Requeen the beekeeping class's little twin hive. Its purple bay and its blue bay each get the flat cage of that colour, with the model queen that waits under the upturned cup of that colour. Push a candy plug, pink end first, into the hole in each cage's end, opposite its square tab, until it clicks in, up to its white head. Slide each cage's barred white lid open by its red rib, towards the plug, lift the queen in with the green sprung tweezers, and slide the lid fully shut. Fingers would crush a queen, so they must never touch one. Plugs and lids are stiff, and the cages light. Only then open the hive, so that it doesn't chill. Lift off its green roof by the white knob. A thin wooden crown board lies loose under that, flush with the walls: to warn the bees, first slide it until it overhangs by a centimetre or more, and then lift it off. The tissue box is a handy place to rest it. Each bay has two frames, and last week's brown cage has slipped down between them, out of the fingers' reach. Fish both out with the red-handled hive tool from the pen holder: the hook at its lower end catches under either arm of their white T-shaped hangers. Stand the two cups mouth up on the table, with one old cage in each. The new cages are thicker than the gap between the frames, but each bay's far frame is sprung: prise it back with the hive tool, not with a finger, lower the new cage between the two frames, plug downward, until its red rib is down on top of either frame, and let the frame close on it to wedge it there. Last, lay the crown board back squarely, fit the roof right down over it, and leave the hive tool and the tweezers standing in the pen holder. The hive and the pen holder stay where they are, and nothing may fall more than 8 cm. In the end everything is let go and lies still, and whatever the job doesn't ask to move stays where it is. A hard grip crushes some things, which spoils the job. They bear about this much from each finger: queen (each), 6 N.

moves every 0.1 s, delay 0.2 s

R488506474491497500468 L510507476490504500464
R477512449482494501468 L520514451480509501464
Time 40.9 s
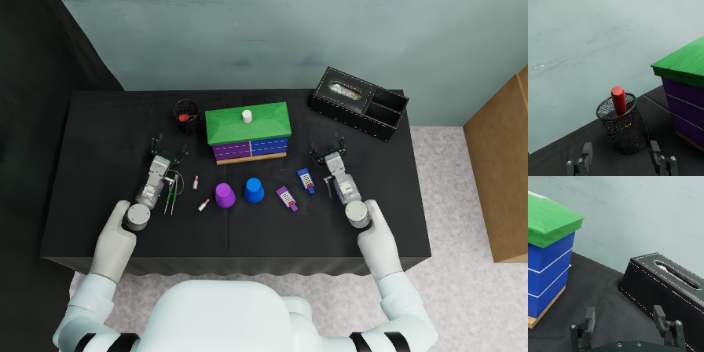C568 R546771385472512595591470530070e587741245 L429769386526513596590532471071e392738247

R471513435479492501478 L524516438476511502474
R471514434479492500495 L524516438476511502492
R471513434479492500500 L525515438476510502500
R471513434478493500500 L524515439476510502500
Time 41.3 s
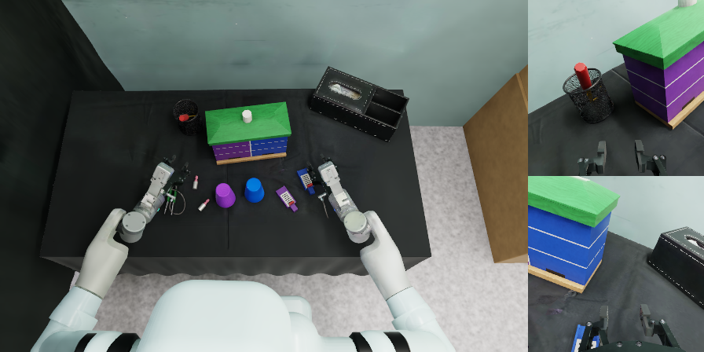C568 R536776363464538585588482545038e593737236 L438776365537542582585520451035e384732240

R475511443481495500500 L521513447479509502500
R478508452485496500500 L517510455483507502500
R485506466489497500500 L513507467487505501500
R489503475492497500500 L511506475490504500500
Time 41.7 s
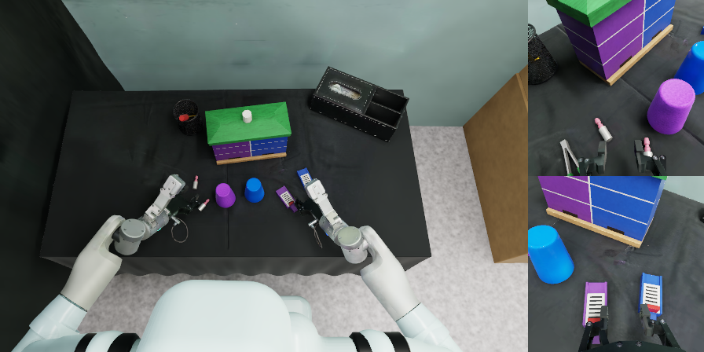C568 R526782340458559569584496554038e598733229 L446782343544566561578505438035e378726236

R496501488496499500500 L506503488495502500500
R499499497 L503500497
hold
hold
